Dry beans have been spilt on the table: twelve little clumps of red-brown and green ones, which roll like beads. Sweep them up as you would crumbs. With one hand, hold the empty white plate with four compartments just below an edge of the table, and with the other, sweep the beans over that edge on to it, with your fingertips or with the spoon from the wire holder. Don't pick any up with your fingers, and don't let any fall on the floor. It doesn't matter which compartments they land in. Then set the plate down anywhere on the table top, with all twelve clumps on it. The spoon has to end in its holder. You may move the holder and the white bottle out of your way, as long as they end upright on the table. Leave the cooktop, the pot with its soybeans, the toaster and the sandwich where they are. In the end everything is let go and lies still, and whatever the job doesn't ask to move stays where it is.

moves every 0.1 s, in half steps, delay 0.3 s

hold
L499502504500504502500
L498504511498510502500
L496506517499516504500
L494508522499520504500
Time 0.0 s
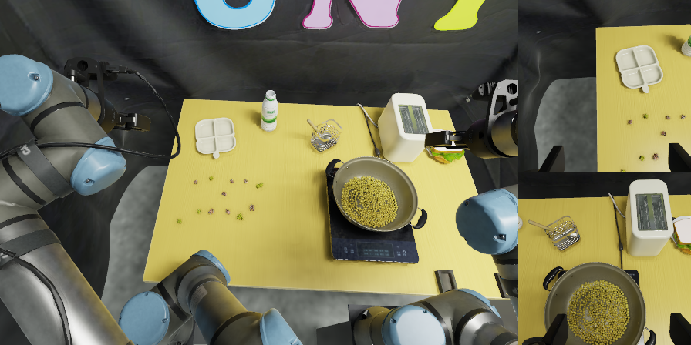C560 R607638350501587550600501495087 L426638361503587550600500494087

L491510526499524506500
L491512533498530509500
L490514539498534511500
L491516543498538511500
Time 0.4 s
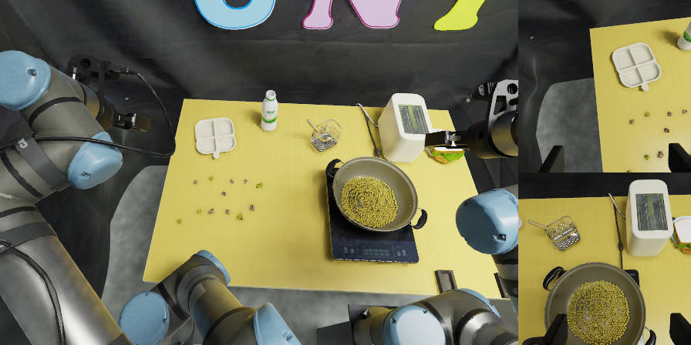C560 R607638350501587550600501495087 L425639363506587549599503484087

L490520547500540510500
L491524551501546512500
L491530553501548512500
L492534557501552514500
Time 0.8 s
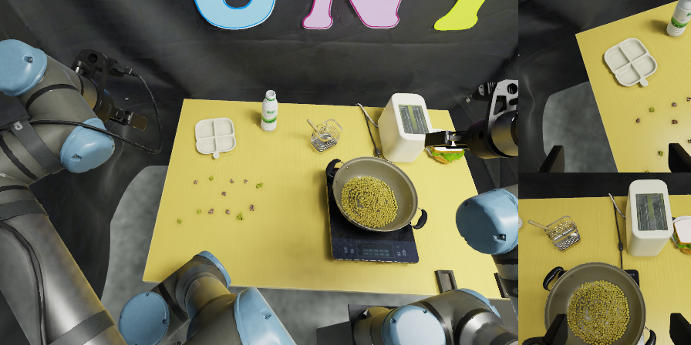C560 R607638350501587550600501495087 L423642370510588546593508463087

L490538559503554512500
L493540563503556514500
L494546565503558512500
L496552566505560513500
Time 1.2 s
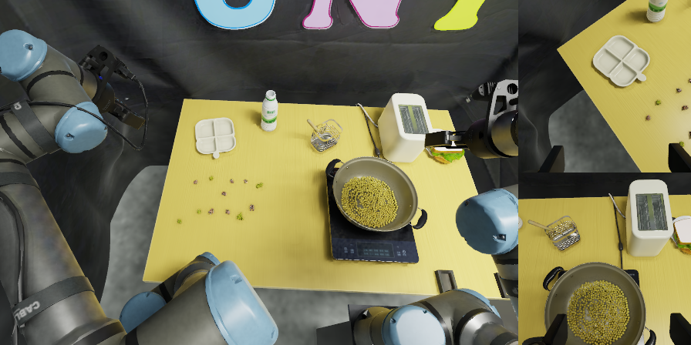C560 R607638350501587550600501495087 L421648380517589542576515437087

L496556566506562511500
L498560568509562512500
L500564567508562510500
L504570567508562510500
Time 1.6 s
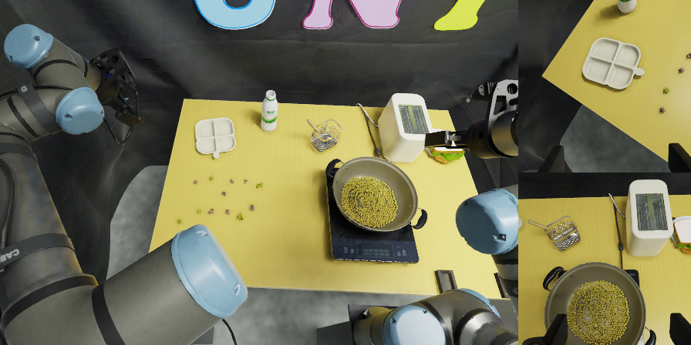C560 R607638350501587550600501495087 L420656391524590536547522415087

L506572566510564510500
L510578563512564510500
L509580561512564508500
L513582559512562508500
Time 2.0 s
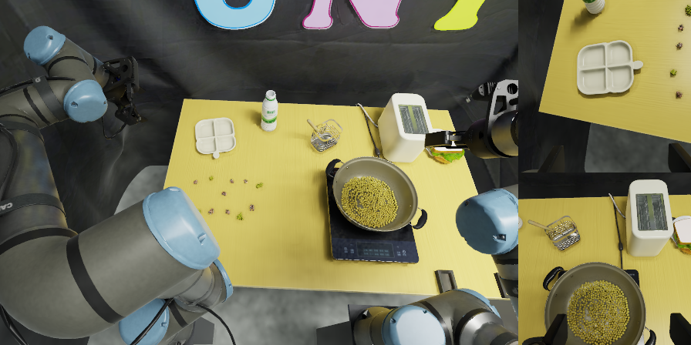C560 R607638350501587550600501495087 L420668403531590530510528405087

L515584558514560507500
L518586553515560505500
L519586551515558503500
L520586547515556503500
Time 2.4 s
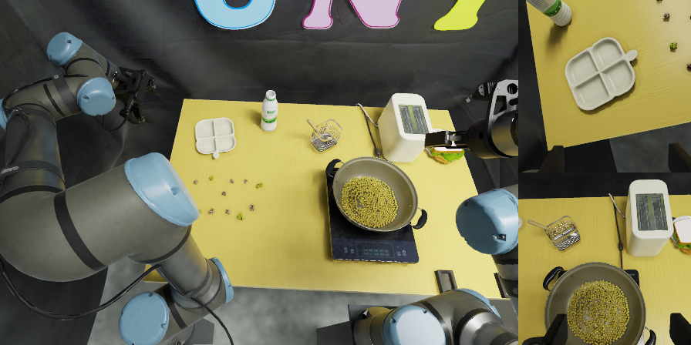C560 R607638350501587550600501495087 L422683414537590523471535411087

L523586542515554503500
L523584538515552503500
L524582536515550501500
L523580532515546501500
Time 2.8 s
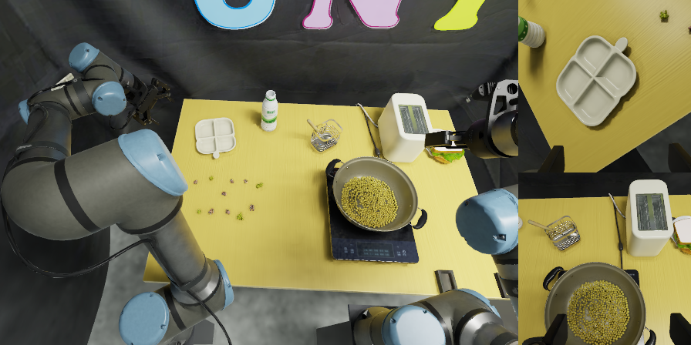C560 R607638350501587550600501495087 L426698423542589517441541431087

L522576528514542499500
L522570524514538499500
L521564520512534499500
L520558518510532500500
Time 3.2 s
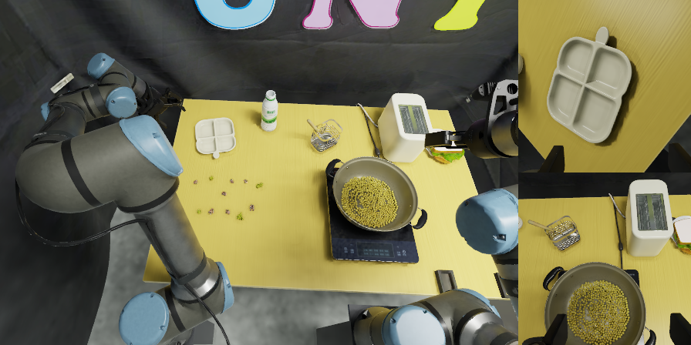C560 R607638350501587550600501495087 L430713429546588512423546456087

L518550515510528500500
L515542513508522498500
L514534507508518498500
L510526506504512499500
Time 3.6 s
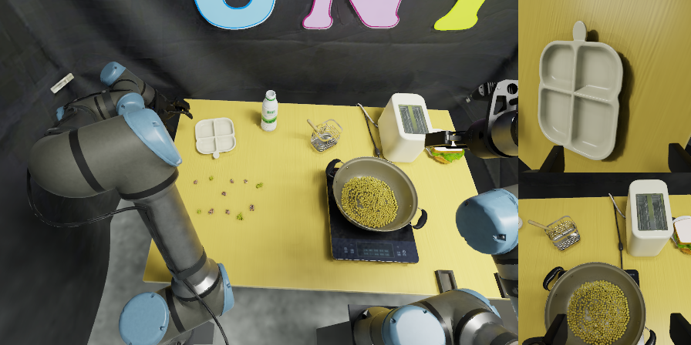C560 R607638350501587550600501495087 L433725432548587508416549477087

L505516505504508499500
L502510502
L502504502
hold
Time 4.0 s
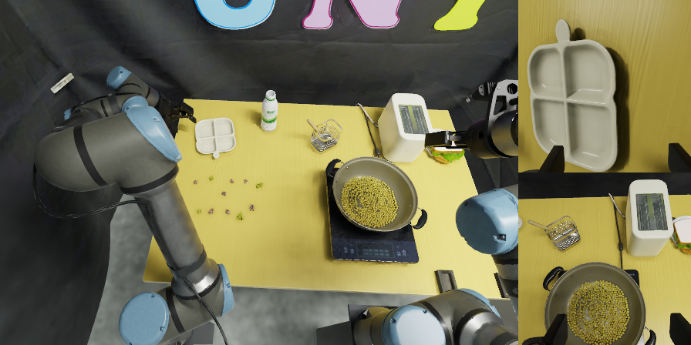C560 R607638350501587550600501495087 L435730433550587506414550488087

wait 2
R495502505498502502500
R481506518494506510500
R462514541488512519500
R442524564482518529500
R426536584475526536500
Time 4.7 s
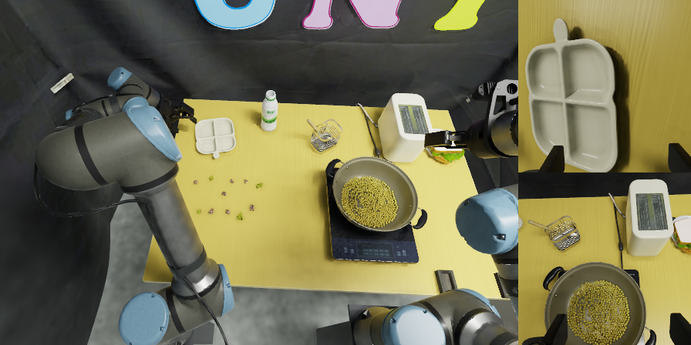C560 R607638351501587549600502495087 L436731434550586506414550489087

R413548601468532542500
R404560615461540547500
R400574626456544551500
R400588632450548552500
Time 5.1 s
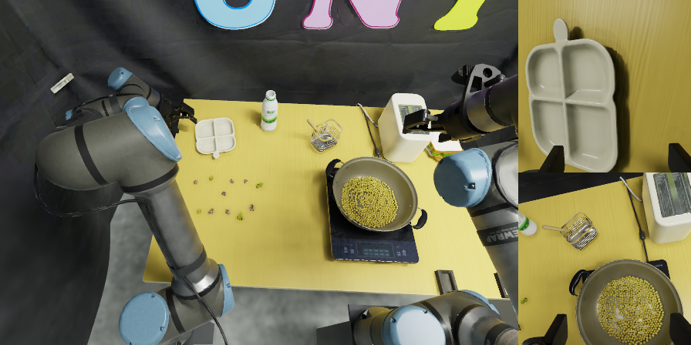C560 R596643362490592539596519481087 L436731434550586506414550489087

R403602638446550551500
R409612636441554548500
R418622632440554546500
R429626624439552542500
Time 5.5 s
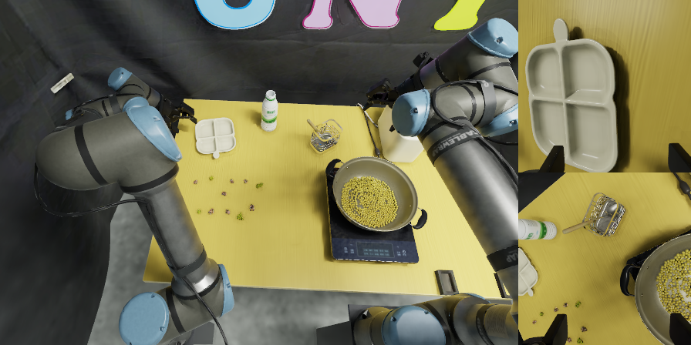C560 R578657385468593518578536449087 L436731434550586506414550489087

R440626611441548539500
R452620598444542535500
R464610581449538529500
R475594565458530523500
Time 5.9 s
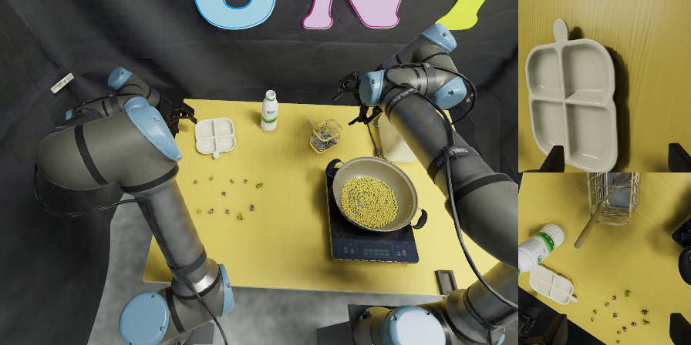C560 R563679408445584498545528415087 L436731434550586506414550489087

R484574547467524517500
R490546529480514511500
R497522515491506504500
R501506506
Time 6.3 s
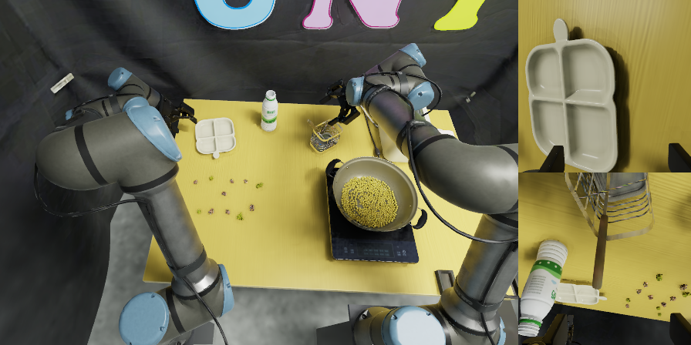C560 R556698422430570489521505402087 L436731434550586506414550489087

hold
hold
hold
hold
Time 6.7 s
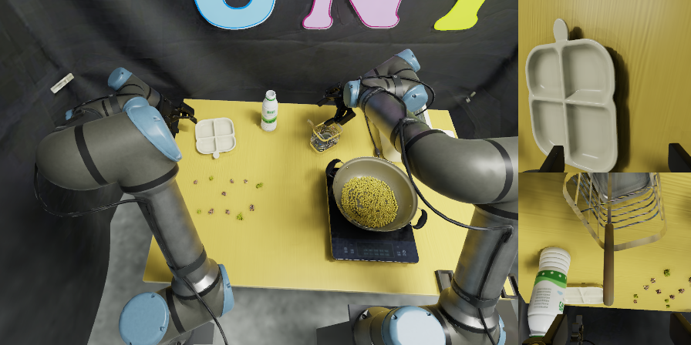C560 R555702425427567487517500401087 L436731434550586506414550489087

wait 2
R494510501500504500460 L504510501500498500460
R487518505500506500460 L509522502500496500460
R480526504500510500460 L513530503500496500460
R484516503500506500460 L509520502500498500460
R483516498500502500474 L509518502500500500466
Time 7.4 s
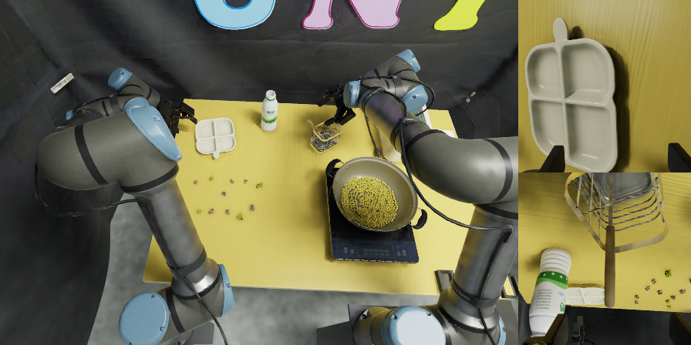C560 R555703425427567489516500401079 L436732434550586507414550489079

R479516496500500500484 L511520502500500500475
R477518497500500500494 L513522503500500500486
R481518496 L511518502
R483514498 L511516502
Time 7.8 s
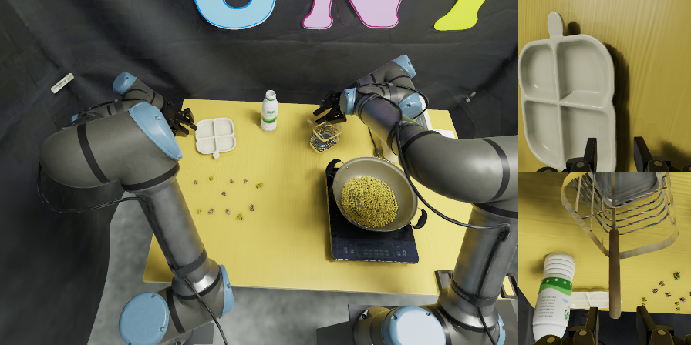C560 R553706426427567491512500401033 L438736434550586507414550488028

R483514496 L508516500500500500491
R487510497 L507512503500500500491
R491508498 L504508501500500500491
R494506499 L504506501
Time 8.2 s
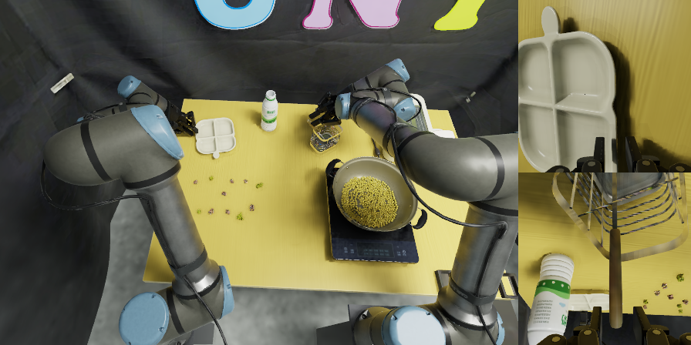C560 R550709425427567491512500401031 L440739435550586507414550488021

R496504499498500500469 L502502502500500500487
R498500498498500500469 L500502500500500500488
R498500498500500500470 L500500500500500500488
R498498498500500502485 L498500500500500500495
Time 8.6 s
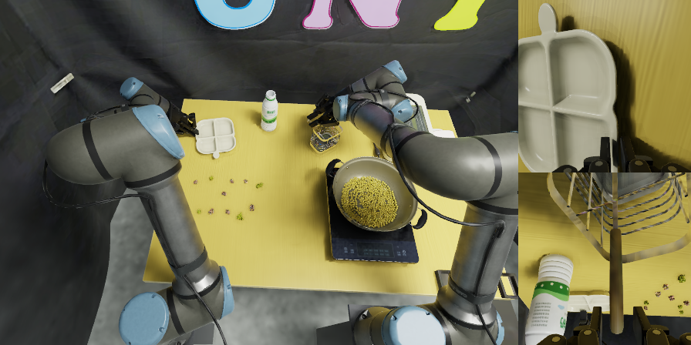C560 R548710425427567491512500401030 L441741435550586507414550488012

R498500498500500502488 L498500500500500500495
R498498498500498500488 L498500500500500500495
R500500500500498500488
hold
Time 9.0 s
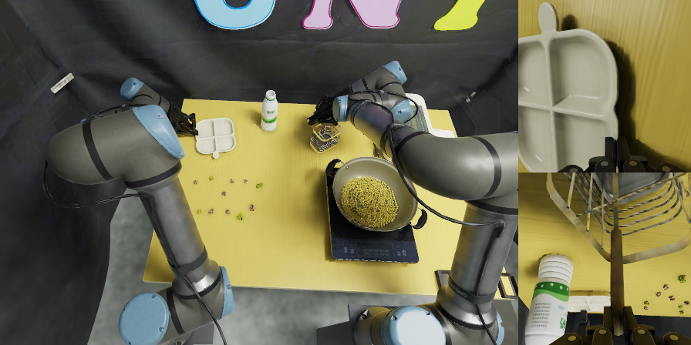C560 R548710425426567491512500401012 L441741435550586507414550488005

hold
hold
hold
R497492497 L500492500
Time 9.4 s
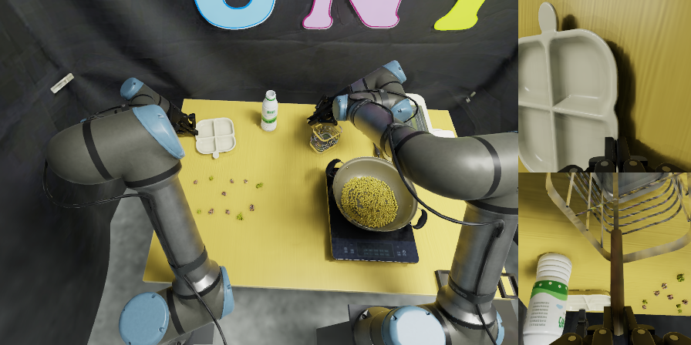C560 R548710425426567490513500401012 L441741435550586507415550488005

R493482495 L500484500
R483464489 L498464498
R477454487 L496448499
R472446484 L492440493500502502495
R472448484 L490444490500504502495
R471446482 L482446485500508502495
